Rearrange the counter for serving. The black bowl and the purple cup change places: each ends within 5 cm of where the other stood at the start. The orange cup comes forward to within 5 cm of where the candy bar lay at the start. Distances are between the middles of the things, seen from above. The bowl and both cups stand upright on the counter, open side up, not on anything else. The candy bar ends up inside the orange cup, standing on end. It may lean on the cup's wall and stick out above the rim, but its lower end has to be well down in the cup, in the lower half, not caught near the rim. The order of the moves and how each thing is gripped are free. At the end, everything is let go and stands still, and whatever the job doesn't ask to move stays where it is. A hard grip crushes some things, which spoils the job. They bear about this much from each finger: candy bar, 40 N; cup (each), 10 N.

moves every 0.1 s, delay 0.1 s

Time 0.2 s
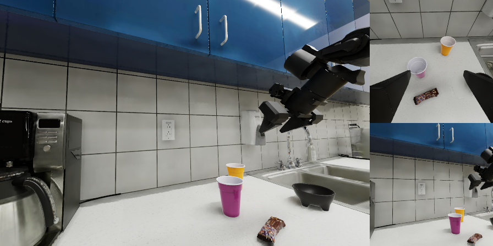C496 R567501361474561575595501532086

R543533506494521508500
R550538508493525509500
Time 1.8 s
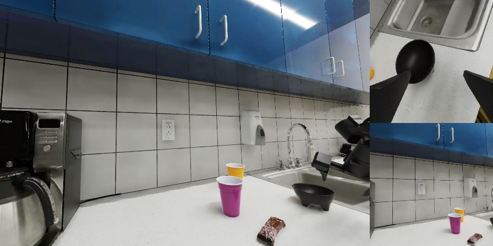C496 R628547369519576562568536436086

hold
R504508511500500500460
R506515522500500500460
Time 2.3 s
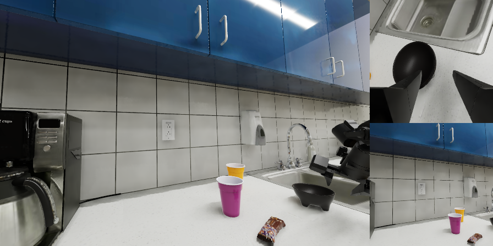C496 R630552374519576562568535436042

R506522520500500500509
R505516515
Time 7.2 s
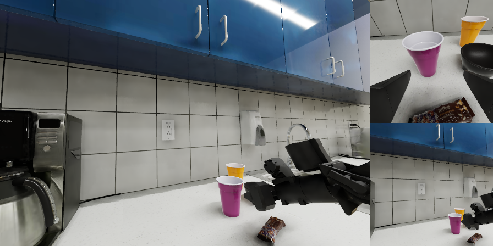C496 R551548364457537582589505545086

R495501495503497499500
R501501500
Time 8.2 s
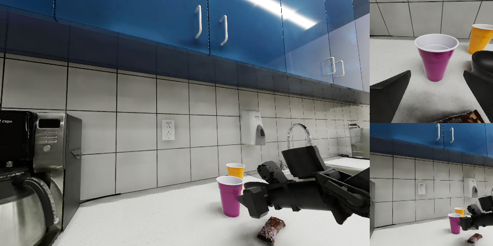C496 R545550367453533582587501549086

R483511531
R485510528
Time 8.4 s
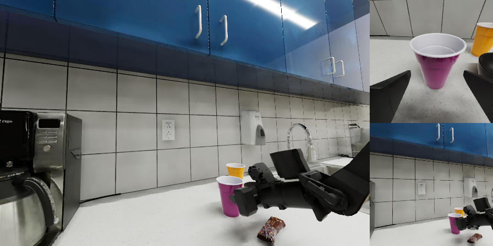C496 R542552373453533582587501549086

R489508521
R492506515
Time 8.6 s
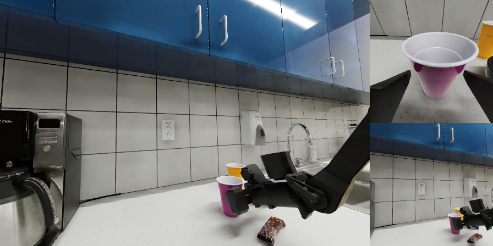C496 R539554378453533582587501549086

R496503508
R499501503
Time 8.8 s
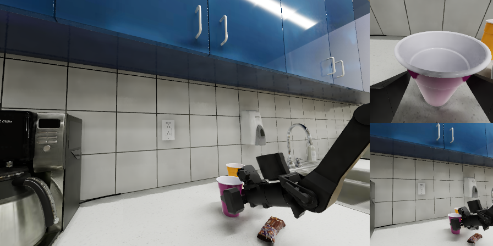C496 R538555381453533582587501549086

hold
hold
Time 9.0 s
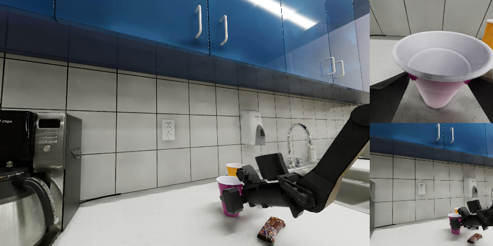C496 R537555381453533582587501549086

hold
R500501500500500499485
R500501500500500500485
hold
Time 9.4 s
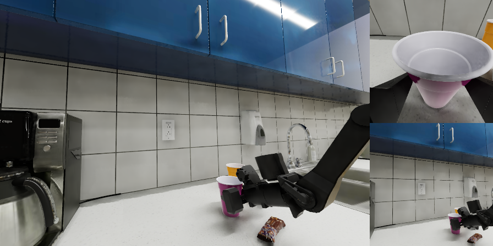C496 R537556381453533582587501549073

hold
hold
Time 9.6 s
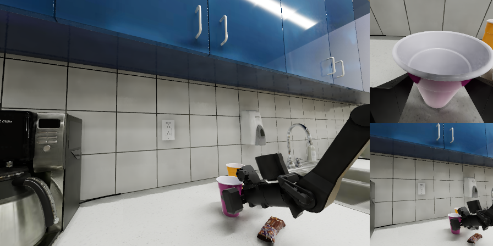C496 R537556381453533582587501549072

hold
R500489500
R500478499
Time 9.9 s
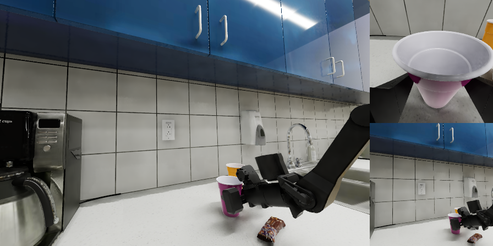C496 R537555381453533582587501549072

R500482500
R500492501
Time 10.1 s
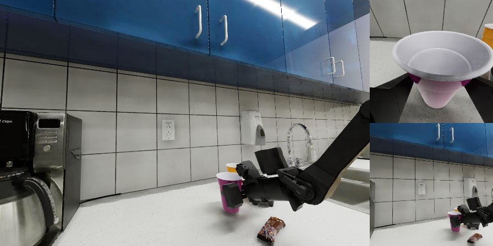C496 R537551381453533582587501549072

hold
hold
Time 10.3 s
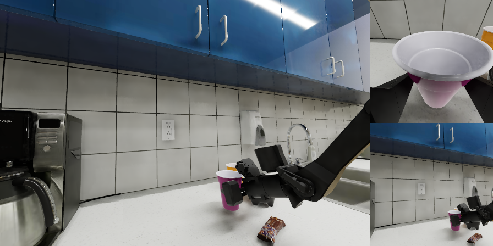C496 R537550381453533582587501549072

hold
R510495490
R520490480500502500500
R534487469500504500500
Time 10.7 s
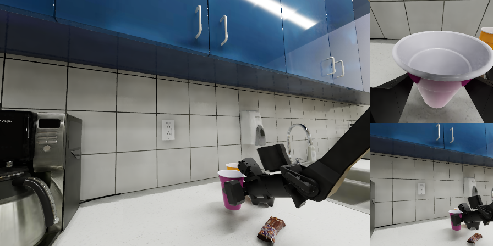C496 R540549379454533582587501549072

R542485463500506500500
R556488474500511500500
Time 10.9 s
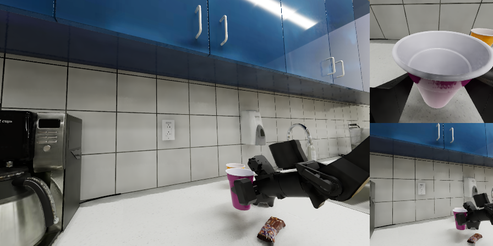C496 R547546372456533584589501546072

R564493488500515500500
R569498503500519500500
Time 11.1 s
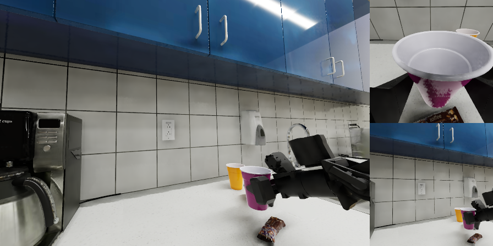C496 R558543368463533587592501539072

R567502511500520500500
R567504519500520500500
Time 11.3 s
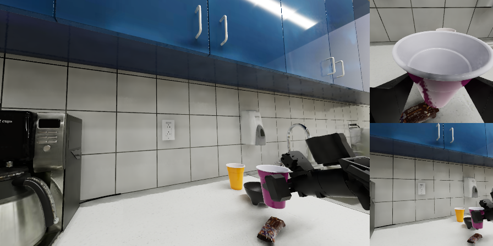C496 R572543369475533591597501526072

R566505522500519500500
R563507526500518500500
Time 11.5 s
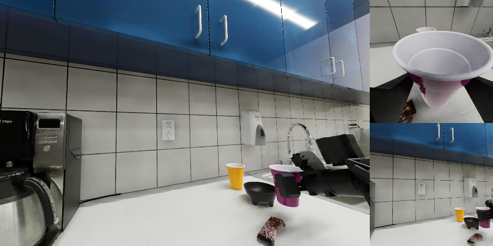C496 R586544373488533594599501512072

R562508529501517500500
R559510532501516500500
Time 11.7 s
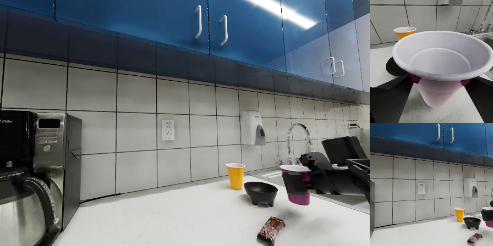C496 R598546378500533594600501499072

R556510533500514500500
R543514526500510500500
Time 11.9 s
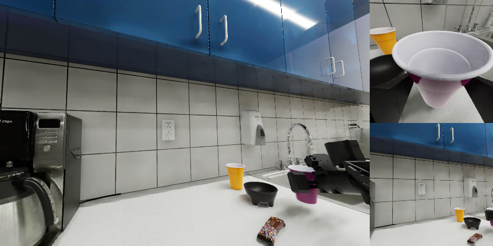C496 R610548385510533594599501489072

R533517520500507500500
R517517510500504500500
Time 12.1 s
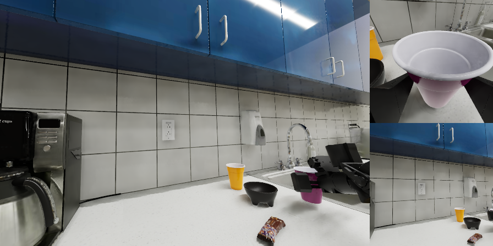C496 R620553390517533593598501481072

R507513504
R501507500
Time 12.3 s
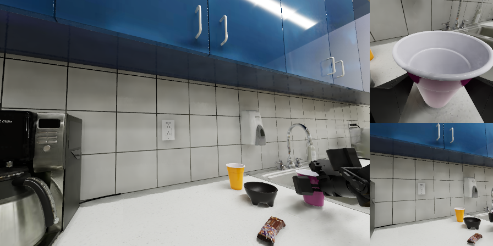C496 R621555391519533592598501480072

R500503500
hold
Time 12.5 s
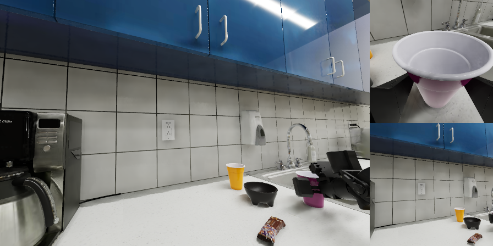C496 R621556391519533593598501480072

hold
R500501499500500500514
R500500499500500500514
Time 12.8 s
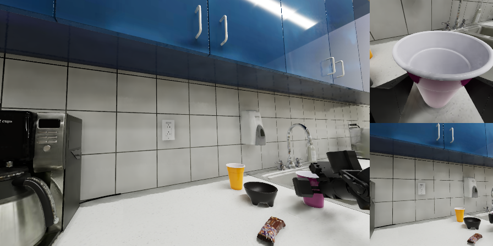C496 R621556391519533593598501480075

R497497489500500500507
R496492479
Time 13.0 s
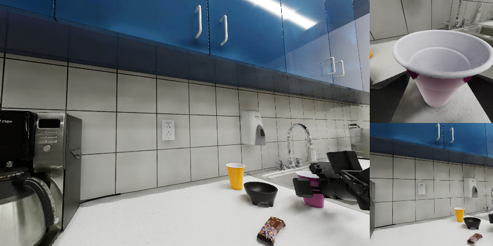C496 R621556390519533592598501480087

R490488466499500502500
R485486458497500504500
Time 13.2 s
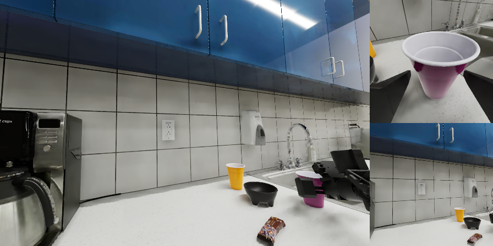C496 R620553384519533592598501480086

R464488467489500517500
R446491480481501528500
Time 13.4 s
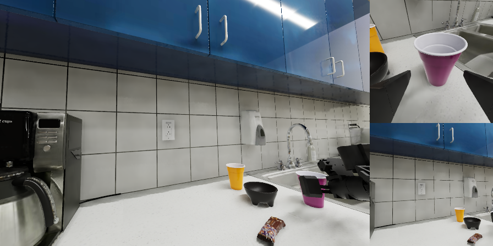C496 R616550378517537591598505480086

R439491499476504531500
R442490512475507527500
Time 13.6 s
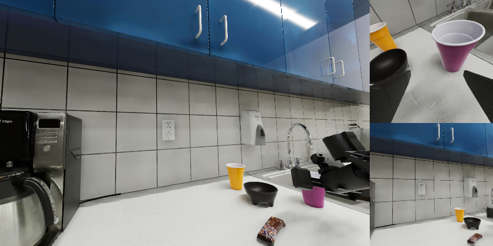C496 R604549375508554584595522476086

R455491519479509519500
R466495518483509513500
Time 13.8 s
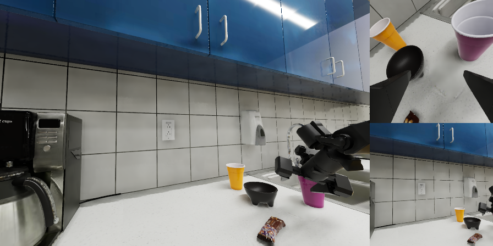C496 R593547378502568573588533467086

R483497512492505506500
R494499504498502502500
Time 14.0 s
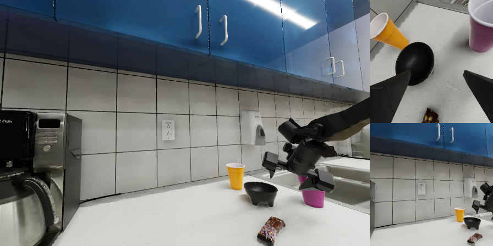C496 R587546381501575566584536458086

R501502500
hold
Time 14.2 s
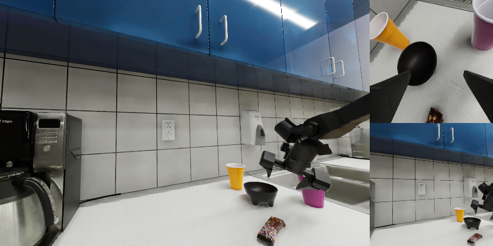C496 R587547382501576565583536457086

hold
hold
R500509508500500500460
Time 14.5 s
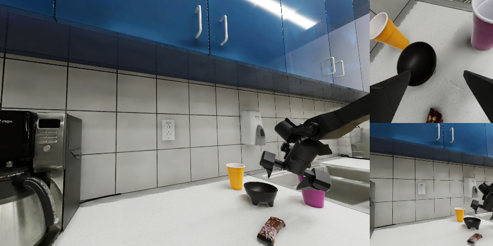C496 R587547382501576565583536457086

R500518517500499500460
R501524523500499500472
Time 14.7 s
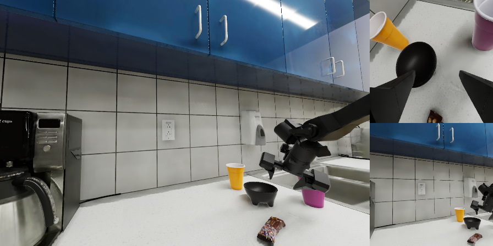C496 R587549384502576565583535457060

R501527525500500500494
R500521521500500500508
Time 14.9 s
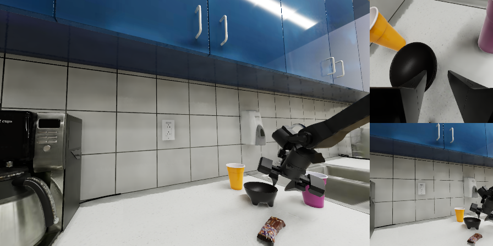C496 R587554388501576565583535457040

R501516515
R500506508
